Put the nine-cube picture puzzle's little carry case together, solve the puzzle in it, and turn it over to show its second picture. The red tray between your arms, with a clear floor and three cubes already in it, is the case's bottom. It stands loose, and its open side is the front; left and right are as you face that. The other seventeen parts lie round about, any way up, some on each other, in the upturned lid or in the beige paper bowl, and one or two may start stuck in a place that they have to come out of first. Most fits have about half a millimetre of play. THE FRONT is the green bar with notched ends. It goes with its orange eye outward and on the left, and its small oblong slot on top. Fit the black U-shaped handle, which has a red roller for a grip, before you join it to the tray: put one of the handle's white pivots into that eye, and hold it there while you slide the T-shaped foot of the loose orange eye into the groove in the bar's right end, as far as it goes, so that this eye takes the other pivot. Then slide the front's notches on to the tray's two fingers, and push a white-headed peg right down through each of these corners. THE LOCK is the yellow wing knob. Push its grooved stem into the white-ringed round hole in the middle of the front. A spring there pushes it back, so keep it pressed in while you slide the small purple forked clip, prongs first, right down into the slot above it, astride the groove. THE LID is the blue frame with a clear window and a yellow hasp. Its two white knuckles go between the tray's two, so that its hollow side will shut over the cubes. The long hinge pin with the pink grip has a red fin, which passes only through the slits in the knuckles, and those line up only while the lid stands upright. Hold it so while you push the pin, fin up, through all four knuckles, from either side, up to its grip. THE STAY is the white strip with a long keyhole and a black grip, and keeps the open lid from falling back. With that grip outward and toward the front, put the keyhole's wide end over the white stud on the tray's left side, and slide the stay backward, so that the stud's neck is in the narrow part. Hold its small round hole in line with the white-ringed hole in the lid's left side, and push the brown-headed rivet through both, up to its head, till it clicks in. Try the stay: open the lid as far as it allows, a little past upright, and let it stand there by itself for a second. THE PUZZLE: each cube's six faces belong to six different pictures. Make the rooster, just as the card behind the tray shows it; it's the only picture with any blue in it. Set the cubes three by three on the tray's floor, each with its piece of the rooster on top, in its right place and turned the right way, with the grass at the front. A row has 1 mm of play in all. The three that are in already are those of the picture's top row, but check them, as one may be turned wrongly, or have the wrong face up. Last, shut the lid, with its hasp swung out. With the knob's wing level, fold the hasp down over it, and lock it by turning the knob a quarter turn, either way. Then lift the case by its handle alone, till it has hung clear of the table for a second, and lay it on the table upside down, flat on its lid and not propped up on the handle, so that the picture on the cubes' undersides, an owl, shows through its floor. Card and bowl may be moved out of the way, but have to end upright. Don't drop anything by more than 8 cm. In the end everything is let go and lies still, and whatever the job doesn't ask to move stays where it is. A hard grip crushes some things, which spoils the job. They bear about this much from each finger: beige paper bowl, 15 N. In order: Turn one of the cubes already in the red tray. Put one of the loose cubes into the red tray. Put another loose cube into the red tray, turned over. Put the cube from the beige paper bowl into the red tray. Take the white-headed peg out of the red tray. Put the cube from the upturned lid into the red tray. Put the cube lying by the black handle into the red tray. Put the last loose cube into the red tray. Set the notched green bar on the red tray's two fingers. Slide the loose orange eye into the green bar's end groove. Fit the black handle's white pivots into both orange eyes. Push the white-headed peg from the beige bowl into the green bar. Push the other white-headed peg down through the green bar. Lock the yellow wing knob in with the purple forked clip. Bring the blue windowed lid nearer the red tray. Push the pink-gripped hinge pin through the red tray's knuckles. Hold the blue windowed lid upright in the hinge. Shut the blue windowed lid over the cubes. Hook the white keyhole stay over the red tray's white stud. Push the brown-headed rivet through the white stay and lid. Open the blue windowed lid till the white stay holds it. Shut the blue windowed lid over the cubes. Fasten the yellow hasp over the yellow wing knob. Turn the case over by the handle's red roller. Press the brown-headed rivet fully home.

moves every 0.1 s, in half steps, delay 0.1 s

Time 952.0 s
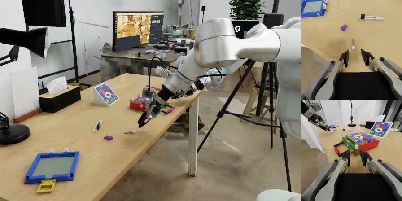C520 R525610567415526454451496587040e657536624 L485614486439578492486499599036e541523411

R448474463521468497540 L475534494
R450486463519468498537 L488516499500500500463
R449488466518466501524e427498481 L498508501500500500463
R451504465518466501510 L501478502500502500475
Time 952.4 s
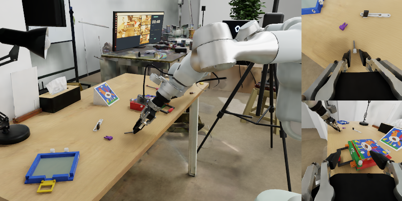C520 R516607557432536436428485568095e642533621 L481620485439579492486499599010e541524412

R447508467516468501500 L502452504498504501491e504468494
R450518463515466500500 L501448513491516500491e502460499
R447520467516466501500 L507462519484528499490
R463512486510482502500 L510480522481532498490
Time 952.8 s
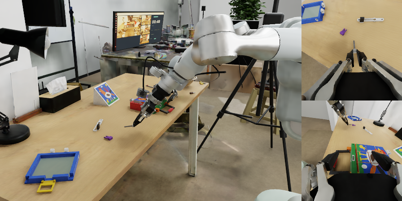C520 R508610549450543425413479545097e627534615 L481612487439579493496506600010e541519412

R481502502 L509484524479534498490
R497502508 L508486523480532500490
L508488523480532500490
L510490522479532498490
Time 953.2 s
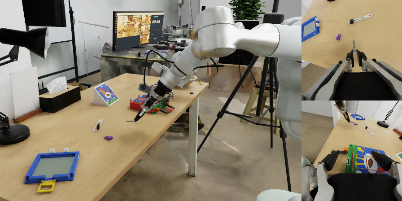C520 R506611549451544425413478544097e621535612 L482608491438578496520521596010e541515414

L508490523480534500490
L508488523480534500490
L510492522480532500490
L509490524480532500490
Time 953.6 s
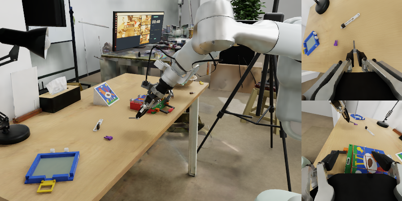C520 R505611549451544425413478544097e621535612 L483606496438578498539533586010e540512416

L510492522480532500490
L508490523481532502490
L509492520480532500490e503458525
L510492522480532500490e504448533
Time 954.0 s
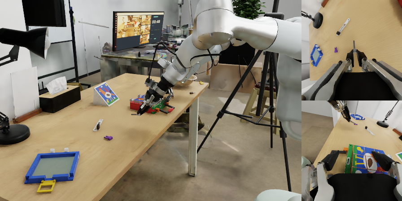C520 R505611549451544425413478544097e621535612 L485605502438578502560545566010e540506420

L505488520480532505490
L508492518479532503490
L511496519478532501490e508452536
L508492523479532503490e511442543
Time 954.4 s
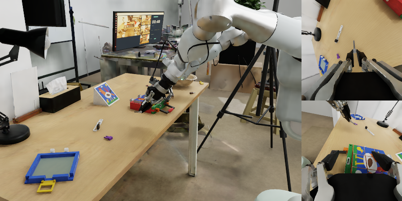C520 R505611549451544425413478544097e621535612 L486603507438578506572554543010e541498425

L504490518478532506490
L508494516478532506490
L511496519479532503490e518444549
L511494519480532505490e522442554
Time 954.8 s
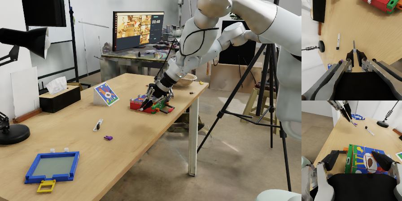C520 R505611549451544425413478544097e621535612 L488602512437577509577561516010e544489434

L504490518479532507490
L508496516478532506490
L508496518480532505490e528452555
L510496517480530505490e535446567
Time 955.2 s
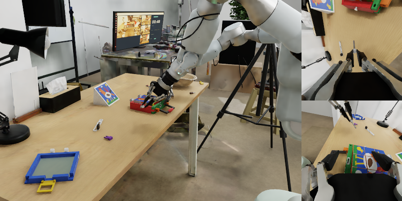C520 R505611549451544425413478544097e621535612 L490601517436576513575565489010e548480443

L507492515477532508490
L508496516478532506490
L510498517478530506490e536466558
L507496519479530507490e537468560
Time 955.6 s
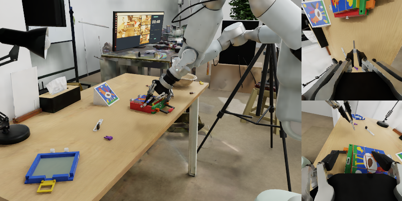C520 R505611549451544425413478544097e621535612 L492600521436575516567564463010e554472454

L505494520479532507490
L508498516479532507490
L508496518480532509490
L510500517479530507490
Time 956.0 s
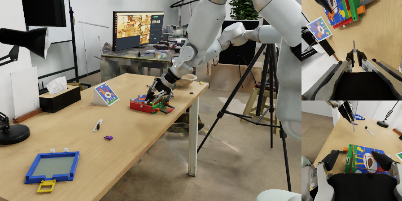C520 R505611549451544425413478544097e621535612 L494599526435574520551561439010e560468463

L510500517479530507490e504500509
L507498521480530509490e497504499
L512502521482530508490
L515504522481532507490
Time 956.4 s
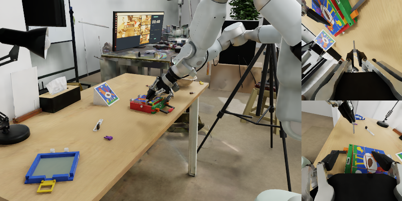C520 R505611549451544425413478544097e621535612 L496599531435572524531553421010e561467466

L512502516479530507490e501502506
L508500516478530510490e491506495
L512504521482530508490
L513504523480530509490
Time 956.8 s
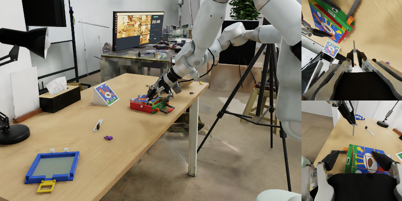C520 R505611549451544425413478544097e621535612 L499600535436572528508542410010e563467469

L509502520479530512490e502502510
L509500520481530511490e492506497
L511504519482528508490
L514506520481530511490
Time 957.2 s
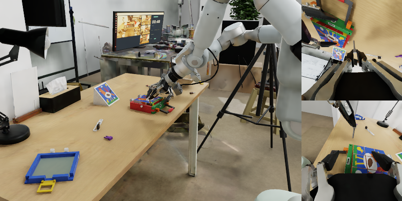C520 R505611549451544425413478544097e621535612 L501600538437571531484528405010e563467471

L509504520480530514490e491508500
L511508515481526511490e486510493
L514508516485522507490
L509506514489518505490
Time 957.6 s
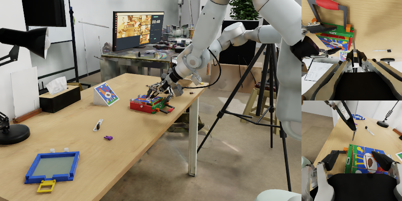C520 R505611549451544425413478544097e621535612 L503601541437569535464513408010e563468472

L506504513488518508490e489508494
L506504513486518509490e484512490
L511510515487520506490
L509506509493512503490
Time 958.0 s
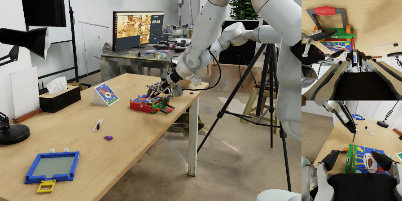C520 R505611549451544425413478544097e621535612 L504602543437569537453504412010e562469472

L503504501e494504496
Le491504491
L505504502
L505504502
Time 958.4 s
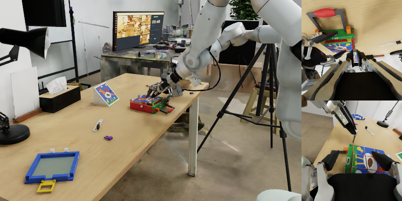C520 R505611549451544425413478544097e621535612 L504602544438569537450501413010e561470472

L504504500
L504504500
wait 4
L501506497
L502510495498500496490
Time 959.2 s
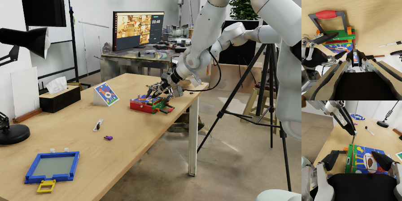C520 R505611549451544425413478544097e621535612 L505603544438569537450501414010e560470471

L500508496e478512477
Le481510478
hold
hold
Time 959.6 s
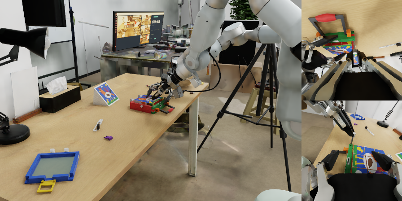C520 R505611549451544425413478544097e621535612 L505604543439570537450501414010e558472469

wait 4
L502502499
L502504499
L504506498e473520470
L504508498e465528461
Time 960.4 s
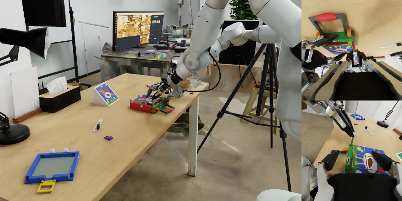C520 R505611549451544425413478544097e621535612 L504604543438570537449501414010e557473468

L507510501
L506508504
L503510501e474528472
L502512499e466536465
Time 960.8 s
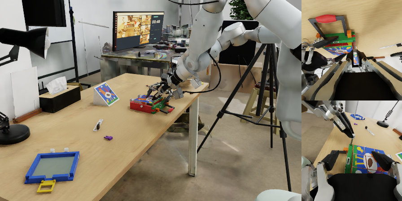C520 R505611549451544425413478544097e621535612 L505605543439570537449501414010e553476463

L504512500
L504506498
hold
hold
